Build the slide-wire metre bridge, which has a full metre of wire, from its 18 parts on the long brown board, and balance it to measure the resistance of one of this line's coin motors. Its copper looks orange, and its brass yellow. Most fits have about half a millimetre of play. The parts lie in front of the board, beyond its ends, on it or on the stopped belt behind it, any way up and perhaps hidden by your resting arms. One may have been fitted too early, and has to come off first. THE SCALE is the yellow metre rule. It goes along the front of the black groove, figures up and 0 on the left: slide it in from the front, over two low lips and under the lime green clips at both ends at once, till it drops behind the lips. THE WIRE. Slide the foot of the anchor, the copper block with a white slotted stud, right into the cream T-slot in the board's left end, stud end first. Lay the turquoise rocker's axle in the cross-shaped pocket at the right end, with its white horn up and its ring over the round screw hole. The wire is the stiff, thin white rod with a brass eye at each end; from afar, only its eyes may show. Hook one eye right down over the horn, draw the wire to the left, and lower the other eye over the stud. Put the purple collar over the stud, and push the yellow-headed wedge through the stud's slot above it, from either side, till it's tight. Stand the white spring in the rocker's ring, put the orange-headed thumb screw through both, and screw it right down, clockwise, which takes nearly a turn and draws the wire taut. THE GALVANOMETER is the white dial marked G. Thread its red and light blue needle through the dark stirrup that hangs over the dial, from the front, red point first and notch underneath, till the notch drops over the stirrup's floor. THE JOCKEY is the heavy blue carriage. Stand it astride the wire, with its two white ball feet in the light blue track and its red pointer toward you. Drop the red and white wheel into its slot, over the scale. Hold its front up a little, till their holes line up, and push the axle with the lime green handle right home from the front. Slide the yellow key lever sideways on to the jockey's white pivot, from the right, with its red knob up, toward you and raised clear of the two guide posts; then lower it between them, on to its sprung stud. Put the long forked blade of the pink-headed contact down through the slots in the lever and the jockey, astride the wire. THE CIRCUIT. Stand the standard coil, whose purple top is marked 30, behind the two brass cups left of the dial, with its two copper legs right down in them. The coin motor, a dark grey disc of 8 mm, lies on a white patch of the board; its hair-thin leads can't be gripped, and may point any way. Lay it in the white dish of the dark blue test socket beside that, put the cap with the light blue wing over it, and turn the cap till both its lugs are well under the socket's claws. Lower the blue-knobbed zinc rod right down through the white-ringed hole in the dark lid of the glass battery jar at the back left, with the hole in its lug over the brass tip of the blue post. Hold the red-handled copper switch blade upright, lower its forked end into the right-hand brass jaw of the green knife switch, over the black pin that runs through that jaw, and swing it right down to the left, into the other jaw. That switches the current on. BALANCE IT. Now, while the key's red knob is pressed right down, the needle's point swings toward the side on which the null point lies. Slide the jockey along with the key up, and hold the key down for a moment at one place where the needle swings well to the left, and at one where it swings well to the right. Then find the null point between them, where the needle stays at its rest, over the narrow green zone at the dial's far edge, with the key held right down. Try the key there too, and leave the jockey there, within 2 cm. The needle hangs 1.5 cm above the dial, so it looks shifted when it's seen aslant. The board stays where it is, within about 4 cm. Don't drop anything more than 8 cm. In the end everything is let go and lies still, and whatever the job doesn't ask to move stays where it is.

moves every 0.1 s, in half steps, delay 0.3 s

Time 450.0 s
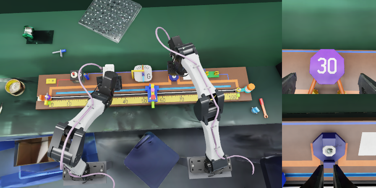C575 R547754347499600500600501504010 L462750342498571570600500504068

hold
hold
hold
R518480492499498503520
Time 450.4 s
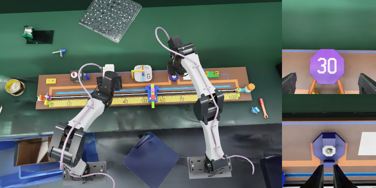C575 R547754347500600500600500504010 L462750342498571570600500504068

R536460482498496505520
R560462476499490507511
R578458475500486511500
R588454477508484514500
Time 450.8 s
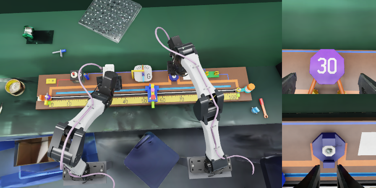C575 R548754347500600499600500504024 L462750342498571570600500504068

R586458482513484516500
R576468480515482515500
R569472483516480517500
R571476483518480516500
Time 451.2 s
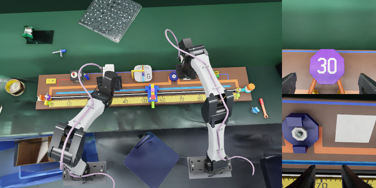C575 R560753341499600493600501508030 L462750342498571570600500504068

R575478481518480516500
R552476489516484513500
R550474489518484512500
R555478485518482512500
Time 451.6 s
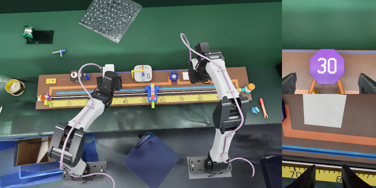C575 R573753335495600494599506514030 L462750342498571570600500504068

R568480471516482513500
R557476482516486511500
R558476484517486510500
R557478480517484510500
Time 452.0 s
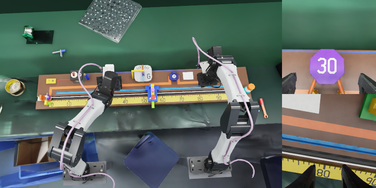C575 R583754331492600496598508520030 L462750342498571570600500504068

R565482468516482513500
R553480477516486511500
R558480477519486509500
R557482475518482507500
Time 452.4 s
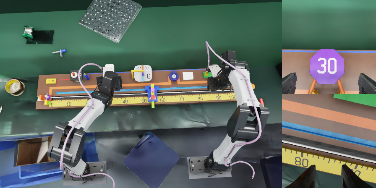C575 R594754327489599498596511525030 L462750342498571570600500504068

R565482468519482509500
R551480478518486507500
R553480477520486507500
R554482474520482507500
